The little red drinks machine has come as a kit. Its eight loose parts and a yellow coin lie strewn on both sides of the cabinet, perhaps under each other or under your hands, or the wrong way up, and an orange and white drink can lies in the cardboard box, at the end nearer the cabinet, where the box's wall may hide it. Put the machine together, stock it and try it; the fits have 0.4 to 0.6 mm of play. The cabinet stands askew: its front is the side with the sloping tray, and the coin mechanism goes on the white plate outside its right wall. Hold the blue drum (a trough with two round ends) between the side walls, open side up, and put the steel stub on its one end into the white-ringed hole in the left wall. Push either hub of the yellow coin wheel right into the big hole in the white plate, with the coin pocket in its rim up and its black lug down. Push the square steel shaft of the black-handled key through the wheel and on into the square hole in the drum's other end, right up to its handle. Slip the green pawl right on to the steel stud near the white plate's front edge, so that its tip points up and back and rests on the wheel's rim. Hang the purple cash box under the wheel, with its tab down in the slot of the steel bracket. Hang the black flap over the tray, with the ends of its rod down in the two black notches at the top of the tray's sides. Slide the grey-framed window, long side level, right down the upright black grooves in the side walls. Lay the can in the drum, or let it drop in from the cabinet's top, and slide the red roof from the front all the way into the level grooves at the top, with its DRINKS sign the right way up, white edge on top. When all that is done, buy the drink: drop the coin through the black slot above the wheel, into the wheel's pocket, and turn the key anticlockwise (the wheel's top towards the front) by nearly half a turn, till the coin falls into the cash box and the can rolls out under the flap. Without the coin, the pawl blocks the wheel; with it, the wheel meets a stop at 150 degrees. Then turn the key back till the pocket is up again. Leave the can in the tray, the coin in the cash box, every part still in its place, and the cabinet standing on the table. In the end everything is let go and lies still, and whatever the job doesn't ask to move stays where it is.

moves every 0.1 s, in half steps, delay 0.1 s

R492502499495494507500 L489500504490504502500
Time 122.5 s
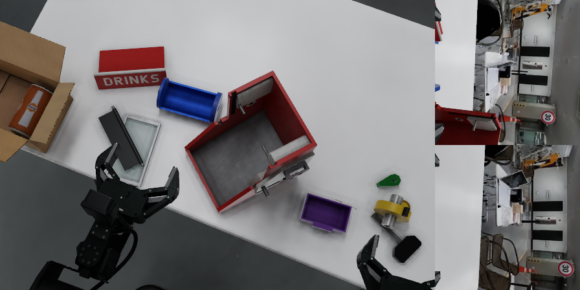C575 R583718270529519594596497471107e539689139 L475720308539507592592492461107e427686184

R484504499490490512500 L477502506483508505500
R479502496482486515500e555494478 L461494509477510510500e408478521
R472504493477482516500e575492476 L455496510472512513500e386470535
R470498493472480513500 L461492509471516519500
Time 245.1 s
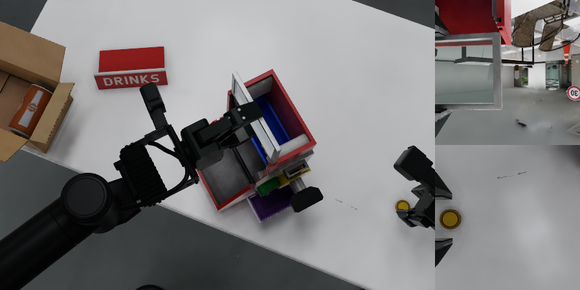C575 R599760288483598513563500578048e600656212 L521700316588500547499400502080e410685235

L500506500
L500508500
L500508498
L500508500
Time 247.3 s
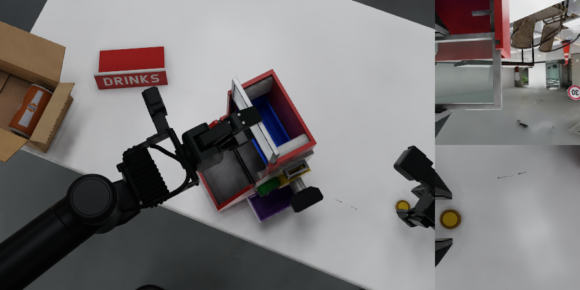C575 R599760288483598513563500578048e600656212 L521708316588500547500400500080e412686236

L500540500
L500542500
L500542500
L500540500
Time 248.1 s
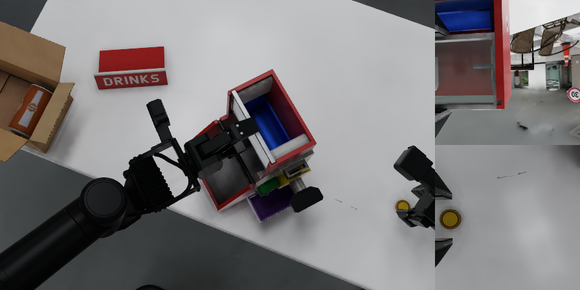C575 R599760288483598513563500578048e600656212 L521721316588500547500400500080e416688237

L500524500
L500514500
L500512500
L500514500
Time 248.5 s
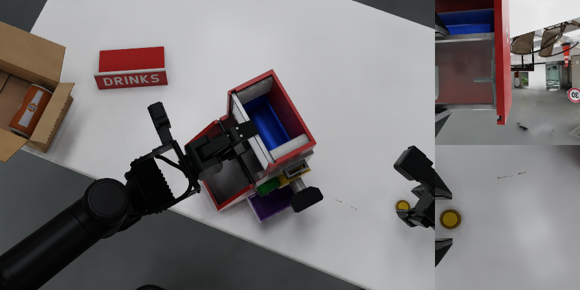C575 R599760288483598513563500578048e600656212 L521725316588500547500400500080e418688237

L500516500
L500510500
L500508500
L500510500
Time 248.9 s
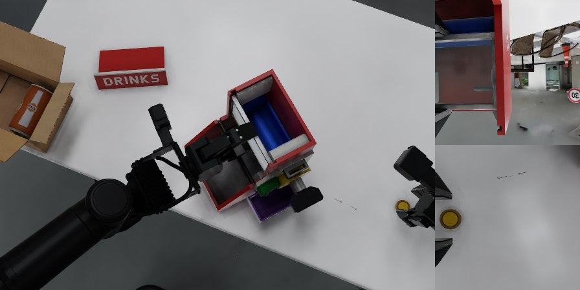C575 R599760288483598513563500578048e600656212 L521728316588500547500400500080e419689237

L502508500
hold
hold
hold
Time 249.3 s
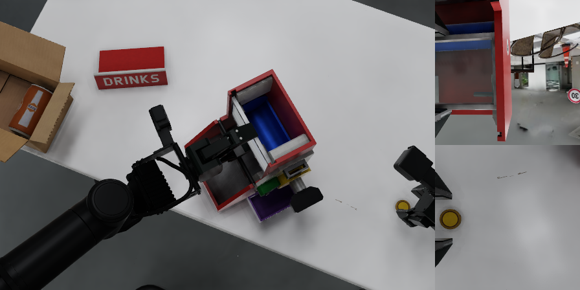C575 R599760288483598513563500578048e600656212 L521729316588501547501400500080e419689238

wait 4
L500498500500502500514
L500498500500502500510
L498500500500500500507
L498504500
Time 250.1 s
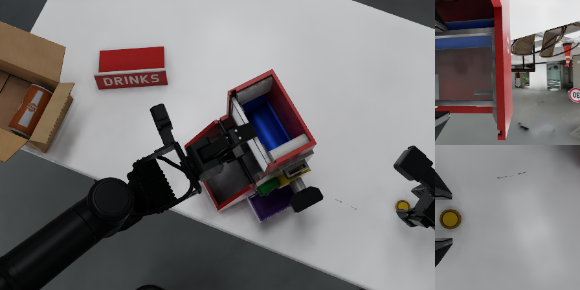C575 R599760288483598513563500578048e600656212 L521728316589500546500400500089e419689238

L498504500
hold
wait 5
L487500494
L475500486
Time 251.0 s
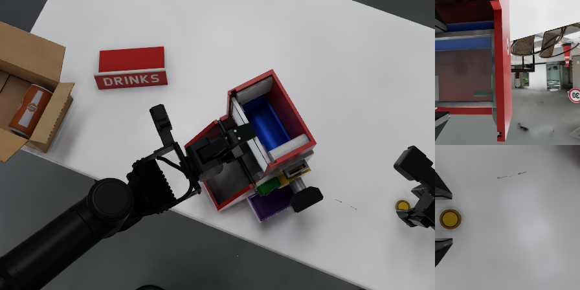C575 R599760288483598513563500578048e600656212 L520729316588500547500400500089e418688237

L464500482
L460500481
L444498484503506506500
L430496484508510513500
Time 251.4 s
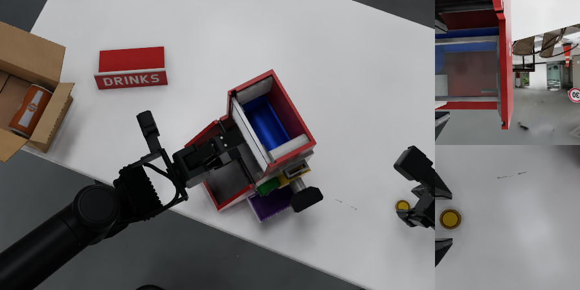C575 R599760288483598513563500578048e600656212 L514729312589500546501400500089e413687235

L448496495508506511500
L451496497506506511500
L440490496506508513500
L421488504511510514500
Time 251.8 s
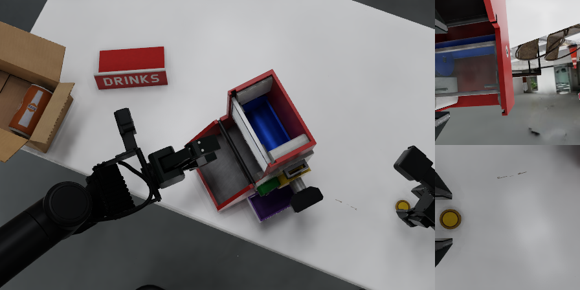C575 R599760288483598513563500578048e600656212 L503728311591505541508400495089e404681236

L449494501508506509500
L450496503506506513500
L440490503507506515500
L423486510509506517500e454454504
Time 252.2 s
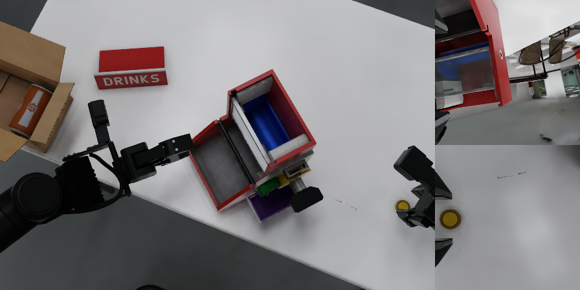C575 R599760288483598513563500578048e600656212 L489726312592512537517402488089e395673237

L448492503506506511500
L450494505506506513495
L438490507507506515495
L425486511509506519500
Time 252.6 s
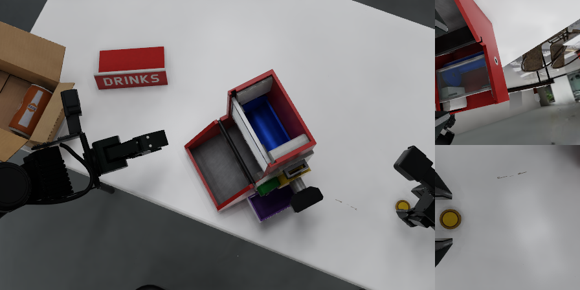C575 R599760288483598513563500578048e600656212 L479724313592518534524404484087e389666238

L450492505504504513500
L450494507504504513500
L439492509505506515500
L427488513507506519500
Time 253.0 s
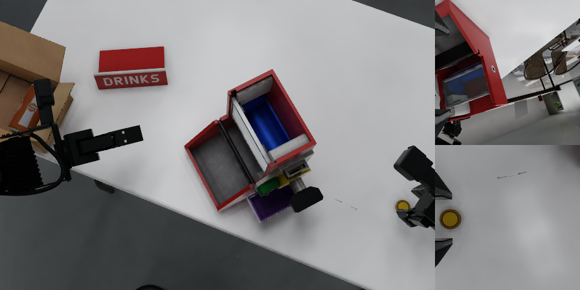C575 R599760288483598513563500578048e600656212 L466722315591526532534409478085e382656241

L448494507504504513500
L450496507502504514495
L437494509503504518495
L425490513504504522500e483446509
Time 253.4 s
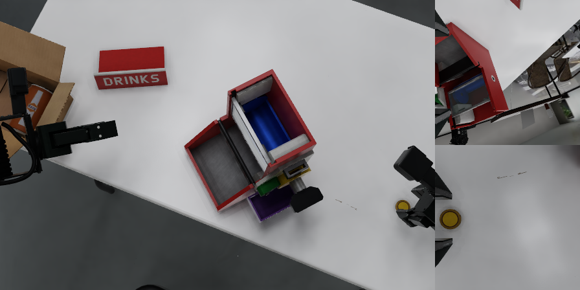C575 R599760288483598513563500578048e600656212 L454720317589535530543413474082e379646243

L448496507502504514500e490470502
L448500505500502514500
L437500509501502518500
L425496513502504522500
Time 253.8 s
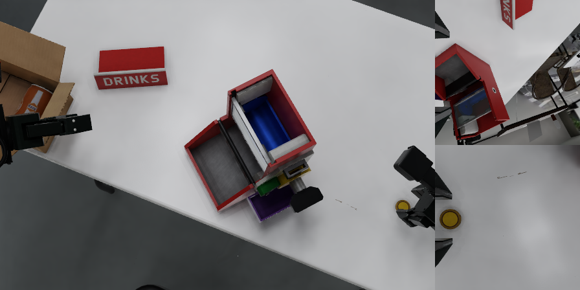C575 R599760288483598513563500578048e600656212 L443719319585544529552419471081e376639244

L448500505500502514500
L449498509500500514495
L437502509499500518495
L424500516502500522500
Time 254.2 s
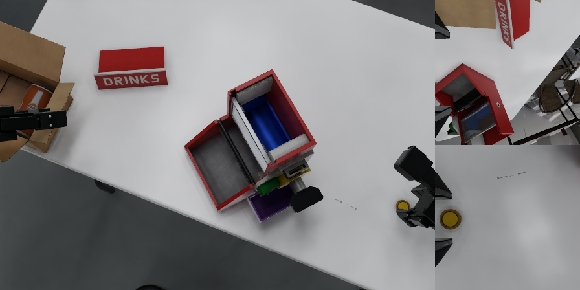C575 R599760288483598513563500578048e600656212 L431719321579554528561426470077e375636243

L449500509500500514500
L449500509500498512500
L435504510499500518500
L424502516500500522500
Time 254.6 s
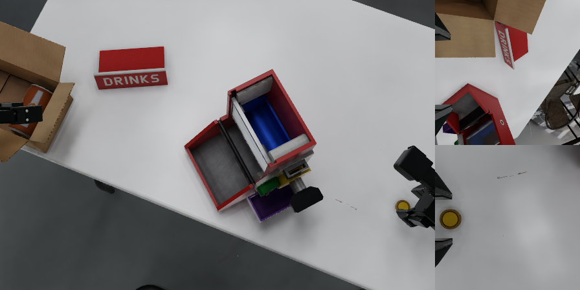C575 R599760288483598513563500578048e600656212 L418719323572563528569434470077e375635242

L451500511500500514500
L453502510501500516500
L437510509500500522500
L429508515500498524500
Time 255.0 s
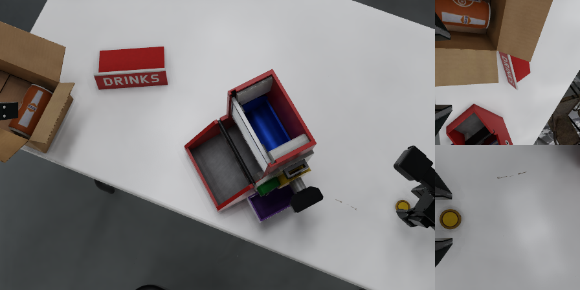C575 R599760288483598513563500578048e600656212 L407720325563573528577444470077e375633243

L453504508499500516500
L461508509500502514500
L461512509501502516500
L463514507501502518500
